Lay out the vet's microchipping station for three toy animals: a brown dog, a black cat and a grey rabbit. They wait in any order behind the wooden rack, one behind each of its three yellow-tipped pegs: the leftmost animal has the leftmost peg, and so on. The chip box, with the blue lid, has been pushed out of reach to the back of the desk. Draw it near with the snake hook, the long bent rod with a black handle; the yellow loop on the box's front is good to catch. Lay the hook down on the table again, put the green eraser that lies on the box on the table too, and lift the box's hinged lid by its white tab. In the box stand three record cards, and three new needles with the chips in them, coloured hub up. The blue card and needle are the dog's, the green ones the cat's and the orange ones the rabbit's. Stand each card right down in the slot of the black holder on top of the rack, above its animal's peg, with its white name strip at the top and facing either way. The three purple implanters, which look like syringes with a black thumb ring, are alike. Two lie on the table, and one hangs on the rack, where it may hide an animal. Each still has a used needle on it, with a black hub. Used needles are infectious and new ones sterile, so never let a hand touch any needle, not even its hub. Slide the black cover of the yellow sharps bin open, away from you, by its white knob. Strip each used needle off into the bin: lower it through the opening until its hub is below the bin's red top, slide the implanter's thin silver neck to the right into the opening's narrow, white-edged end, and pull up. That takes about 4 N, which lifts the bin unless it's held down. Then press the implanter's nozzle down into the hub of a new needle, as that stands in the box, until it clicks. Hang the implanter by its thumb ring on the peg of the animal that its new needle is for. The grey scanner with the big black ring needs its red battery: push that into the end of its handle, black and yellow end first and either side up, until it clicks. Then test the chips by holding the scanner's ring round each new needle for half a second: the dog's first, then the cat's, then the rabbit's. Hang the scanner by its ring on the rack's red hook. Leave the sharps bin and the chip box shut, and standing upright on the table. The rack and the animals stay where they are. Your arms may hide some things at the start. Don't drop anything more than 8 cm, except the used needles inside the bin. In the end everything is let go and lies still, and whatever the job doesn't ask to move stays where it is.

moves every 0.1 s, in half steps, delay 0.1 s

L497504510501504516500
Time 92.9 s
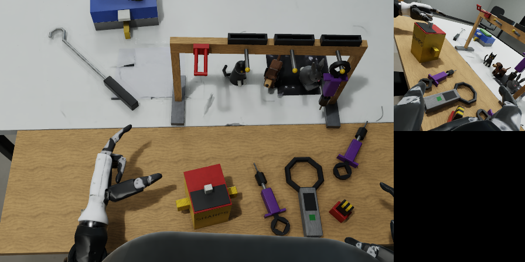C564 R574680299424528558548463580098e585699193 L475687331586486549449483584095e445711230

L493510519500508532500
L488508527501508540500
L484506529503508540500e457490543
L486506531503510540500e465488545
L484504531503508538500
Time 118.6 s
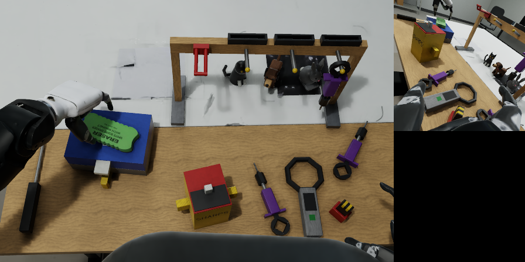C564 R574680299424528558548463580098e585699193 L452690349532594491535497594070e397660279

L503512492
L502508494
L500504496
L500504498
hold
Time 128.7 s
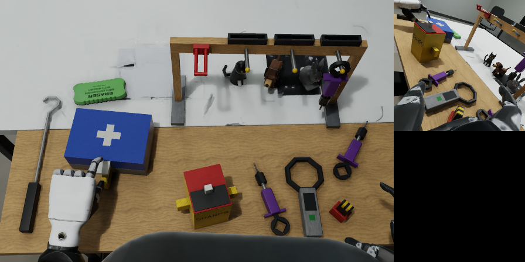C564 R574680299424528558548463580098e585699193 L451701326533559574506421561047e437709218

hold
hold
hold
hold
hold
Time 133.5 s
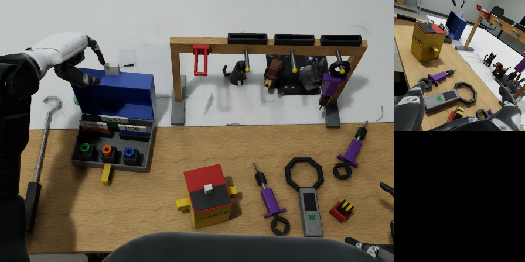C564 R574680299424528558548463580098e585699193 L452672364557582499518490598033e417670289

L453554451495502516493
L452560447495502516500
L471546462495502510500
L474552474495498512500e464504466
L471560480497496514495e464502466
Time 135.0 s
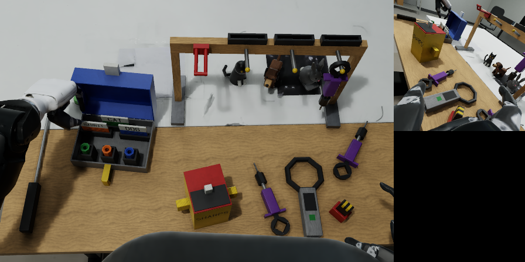C564 R574680299424528558548463580098e585699193 L439696356536593498512498599022e406675277

L498522502496496504500
L500516502
L500508502
L500504500
L500504498
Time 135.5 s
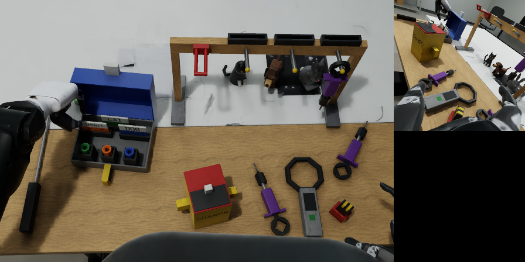C564 R574680299424528558548463580098e585699193 L438699356534594497510500600022e407676277

L500504498
L500504500
hold
L500512498
L500520498
L500524496
L500524494
L500518496
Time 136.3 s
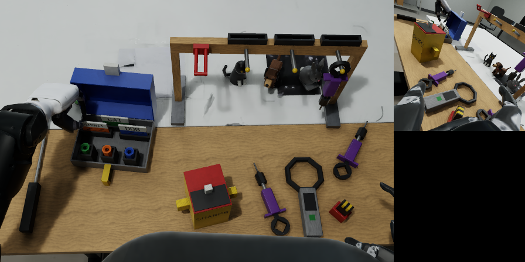C564 R574680299424528558548463580098e585699193 L438702357534594498509499600022e408677276

L500518498e514516495
L500518498e516518495
L506520496
L504516494
L500508496498500500481
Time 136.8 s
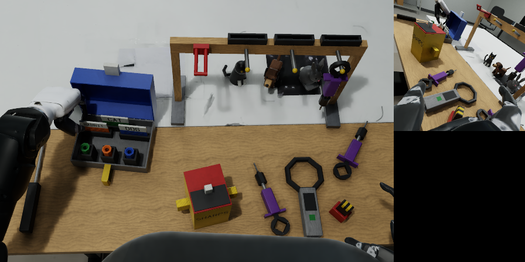C564 R574680299424528558548463580098e585699193 L439705356534594497509499600022e409679276

L500504498500500500481
hold
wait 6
R477500520506502502500 L498490500
R455498539512502501500 L498478500
R437494548516500505500 L498472500
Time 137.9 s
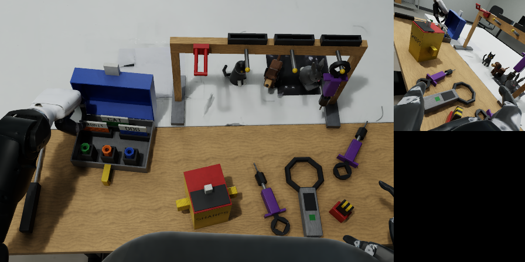C564 R570681302425527560549461578098e582700196 L438705356534594497509500600003e409679275

R435490551518500505486 L498470502
R435490551516500505486 L498464506
R437490550516500505494 L500464506
R437486548516500503483 L500462498
R437486548514498503482 L499460490
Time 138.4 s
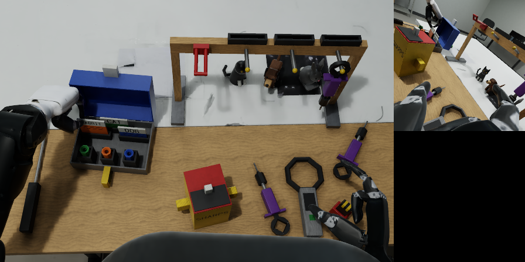C564 R556680314425518564550452572075e570706208 L438700355533594496510501600003e408678276

R437484548512496503493 L499462488
R437484548512496503484 L521460481508506495500
R433482547512496503483 L546460475513516491500
R435482545512496501493 L558460470515520489500
R433480545510494501487 L558472468515518491500
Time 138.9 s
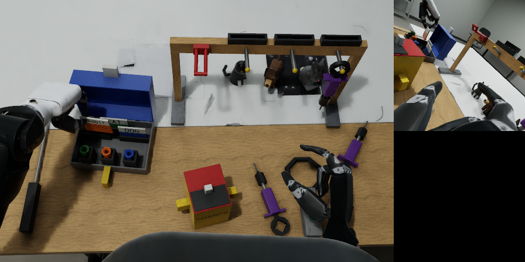C564 R542677325424511564549446568049e561708220 L445691350537593500517493598003e407678275

R433480545508492501486 L564474470517518491500
R433480543508492501495 L566476471515518491500
R433482541508494501496 L568476475515518491500
R433482541508492501500e488492557 L571474479517516491500
R433482541508492501500e494490557 L573474481518516493500
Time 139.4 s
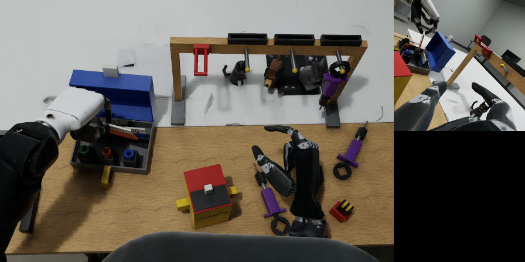C564 R527674334421507560546442567030e555707231 L460685344543590507530478593003e410683273

R458486525506494500500 L573472485518514495500
R483492509 L575468489520512497500
R496496500 L576464493522512496500e551522515
L580466496522512496500e561524516
Re520500505 L584466500522512496500
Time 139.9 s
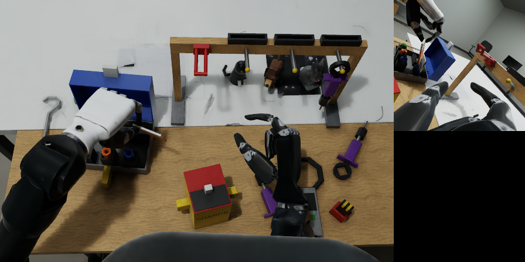C564 R521673338419506559544441567030e555706237 L475680342545588518538463585003e419687274

Re522500506 L584468502522512496500
L585470506524510498500
L583474510524506500500e575520513
L579478511522506500500e579520509
L562484504512506497500
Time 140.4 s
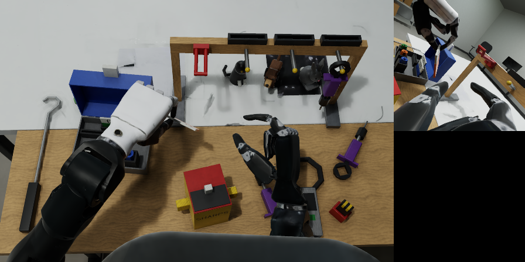C564 R521672337419506558544440567030e557706237 L492675344544583533542448574003e431691276

L550486503510504497500
Re518498505 L540484505512502499500
Re518498505 L538484505510502501500
L534484504508502501500e542504505
L528484504508502499500e540506501
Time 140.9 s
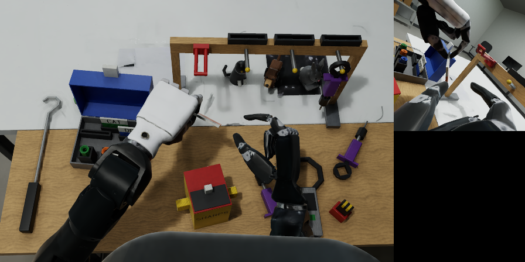C564 R521673338419506558544441567030e559706238 L500673345544581538544443570003e440693277

L526486502
L520490503504500500500
L518490503
L520488503506500500500
L518488503
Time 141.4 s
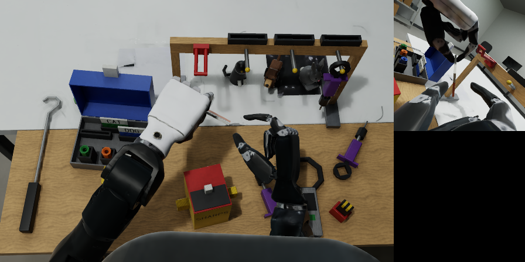C564 R521673338419506558544441567030e559706238 L505672345544580541544441568002e446694277

L512492501
L506492502
L502492504
L502494504
L502494502
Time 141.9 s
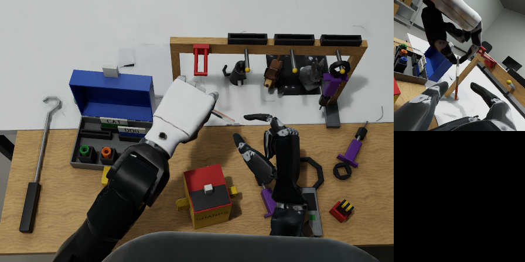C564 R521673338419506558544441567030e559706238 L506671346544580541544441567002e447694277

L502494502
L500494502
L500496502
hold
hold
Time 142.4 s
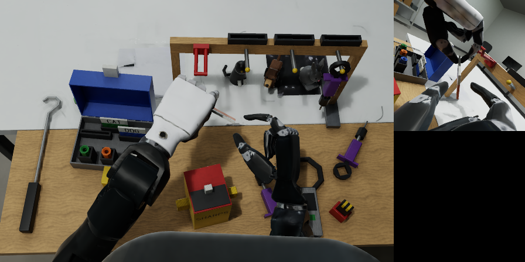C564 R521673338419506558544441567030e559706238 L506671346544579542544440567002e447694278

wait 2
R491500509
R483500513498500498500
R479502515
R485500509
R486500507
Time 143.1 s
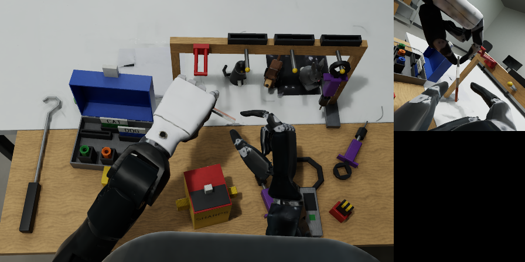C564 R519673340419507558544441568030e558706240 L506671346544579542544440567002e447694278

R486500507
R485500509e503496516
R485500509e505496516
R483500509
R490502507500498500473
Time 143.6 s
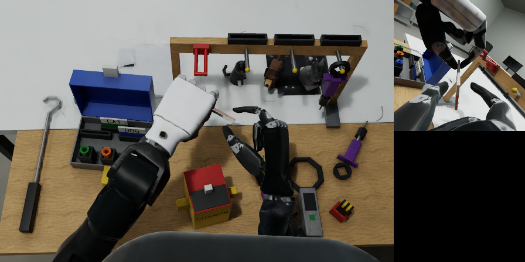C564 R516672342419506558544441567030e557705243 L506671346544579542544440567002e447694278

R494502502500498500473
hold
hold
hold
hold
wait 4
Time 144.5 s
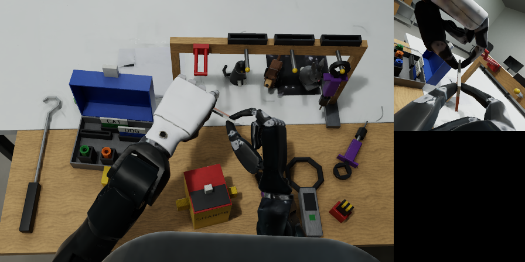C564 R515673342419507558544441568003e557705243 L506670346544579542544440567002e447694278

L500500500500500500528
L500500500500500500528
L500500500500500500517
L500500500500500500505
hold
hold
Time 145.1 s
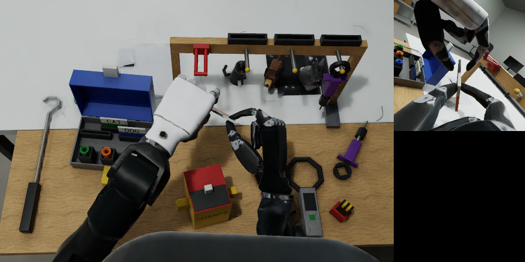C564 R515673342419507558543441568003e557705244 L506670346544579542544440567021e446693278

hold
L479482487
L458464475
L456462479
L447478482
L436492474
L424498473
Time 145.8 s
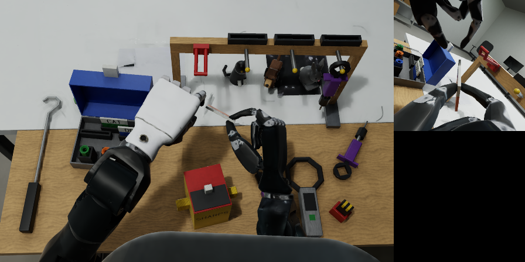C564 R515673342419507558543441568003e559705244 L497664340546578542544439566021e441692278

R528486496502494502500 L447508484
R554470492502486506500e567494507 L474510494
R574462493504484504500e585490510 L492508499
R552476496506490500500 L498506498
R550476503502490500500 L500504498
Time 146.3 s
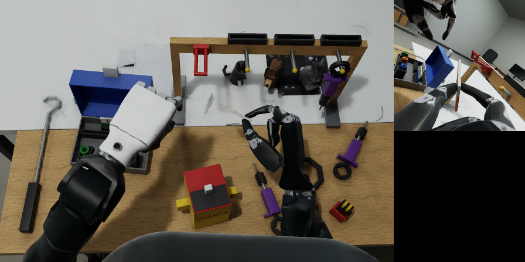C564 R525667341414502550539441570003e569703245 L490664338544579543543439567021e434693276

R557472506494486502500 L500504498
R571464509494486500500
R573460519492488501500
R566458528488488499500
R562454530486488499500
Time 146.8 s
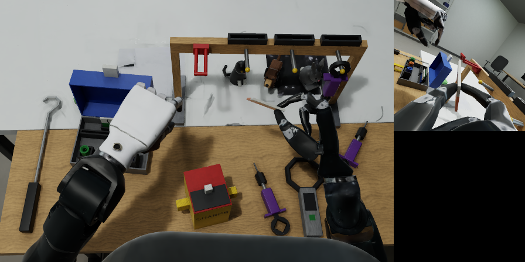C564 R538660343407502537531449580003e583698250 L490665338544579543543440567021e434693275

R559450536484488497500
R553450542482490497500
R551446547482490495500
R549446549480490495500
R550448553479490493500
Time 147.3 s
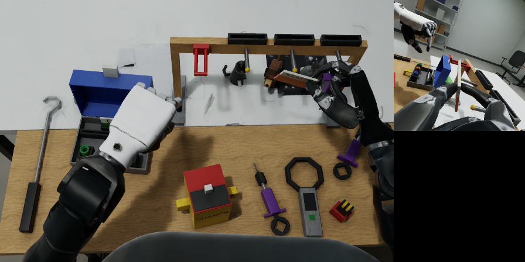C564 R550650352404509525521464591003e595686262 L490665338544579542544440567021e434693275

R548448553479490493500
R550452553481492493500
R552454555481492491500
R554460554481492491500e540396549
R552470555483492491500e531396548
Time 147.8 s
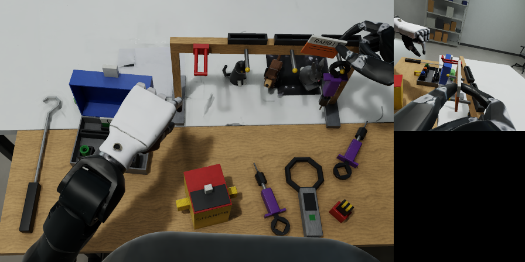C564 R561642365402516514510481598003e603667274 L490665338544579542544440567021e434693275

R548482551485492489500
R537488544487494491500
R526488534491496493500
R516492523494496494500
R513500517496498496500
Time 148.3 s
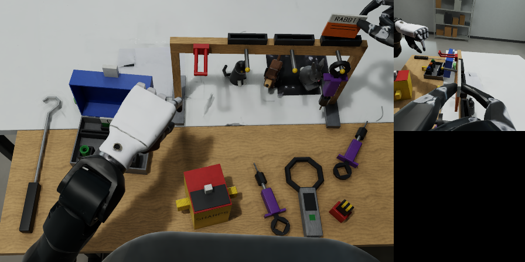C564 R569640373403524506503490599003e605651283 L490665338544579542544440567021e434693275

R511508513498498496500
R509514511496498496500
R507512510
R505510510498498496500
R505512508
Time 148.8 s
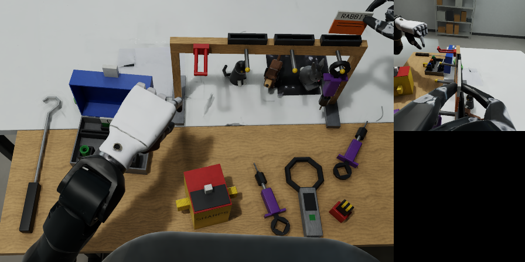C564 R572642376404526504502492600003e604647285 L490665338544579542544440567021e434693275

R505512510496498498500
R500508506
R498502504
hold
hold
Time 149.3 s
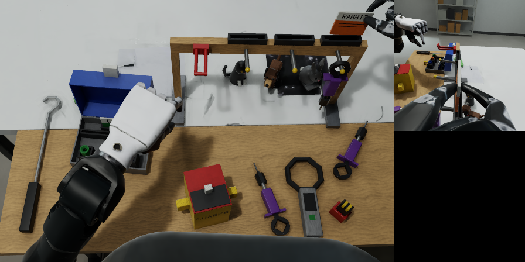C564 R573643377404527503501493600003e602645287 L490665338544579542544440567021e434693275

R498504498
R498504498
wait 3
R498508500498500498500
R498514502
R498510502
R498510502498500498500
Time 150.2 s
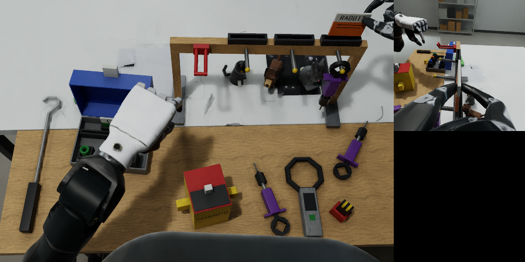C564 R572644377404528502501495600003e602645287 L490665338544579542544440567021e434693275

R498512502496500498500
R498510502
hold
R498496502
R500502500
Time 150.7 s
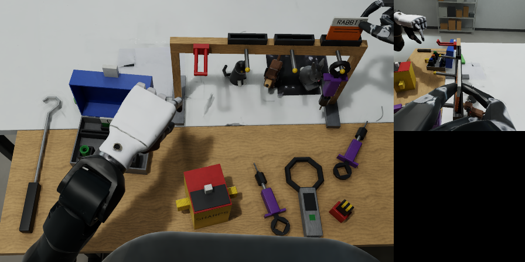C564 R572647377404529502501497600003e601645288 L490665338544579542544440567021e434693275

R502508500
R502510500
R502514500
R500518498
R502522498
R502528498
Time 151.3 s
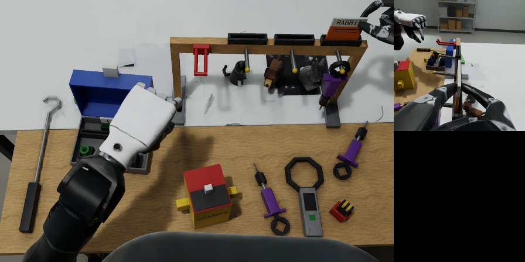C564 R572647378404529502501494600003e601646288 L490665338544579542544440567021e434693275

R502526498
R502524498
R502524498
R502524498
R502524498
R502524498
R502522498
R502522498
R502516498
R502510498
R504506498496502496500
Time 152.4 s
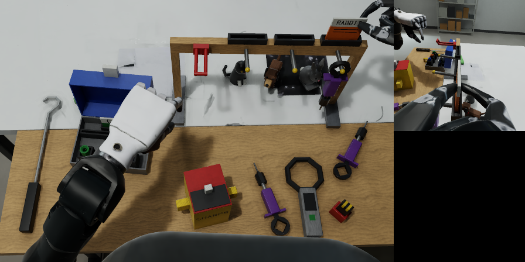C564 R572647378404528503501494600003e601646288 L490665338544579542544440567021e434693275

R502500498
R502496498
R502490500
R502488500
R500490500
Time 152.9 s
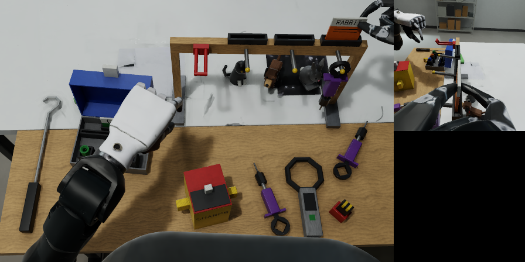C564 R572647378404529503502496600003e601646288 L490665338544579542544440567021e434693275

R500492500
R500500498
R500504498
R500508498
R502508498
R502512498
R502518498
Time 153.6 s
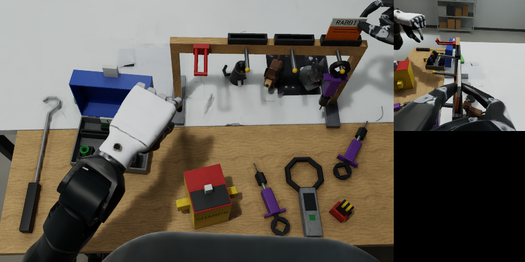C564 R572647377404529503501495600003e601646287 L490665338544579542544440567021e434693275

R502518498
R502522498
R500528496
R502528496
R502526496
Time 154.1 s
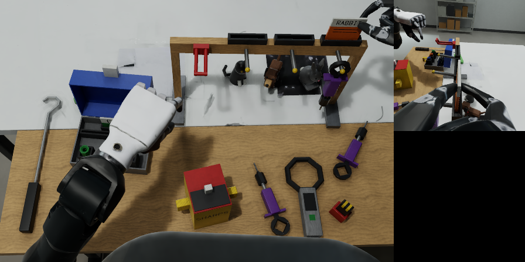C564 R572647377404529504502493600003e601647287 L490665338544579542544440567021e434693275

R500526496
R500526498
R500526498
R500526496494500498500
R500526496494500498500
R500526496494500498500
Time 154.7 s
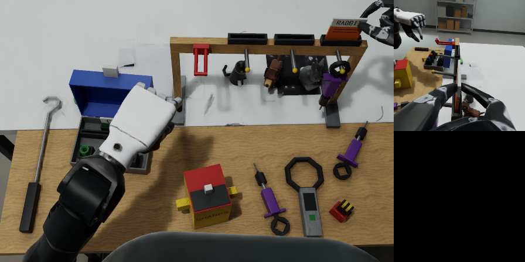C564 R572647377404528504502492600003e601647287 L490665338544579542544440567022e434693275

R500524496494498498500
R500524496494498498500
R500524496494500498500
R500524496494500498500
R500510498
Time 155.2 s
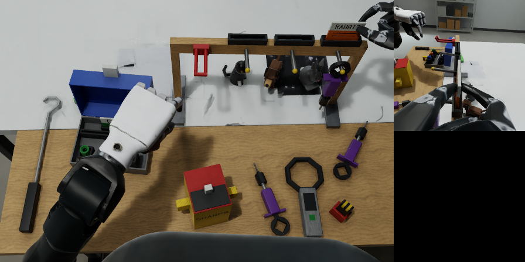C564 R572650377404529504502494600003e601648287 L490665338544579542544440567022e434693275

R498508498
R498508496
R500508498
R500502498
R500494500
R500490500
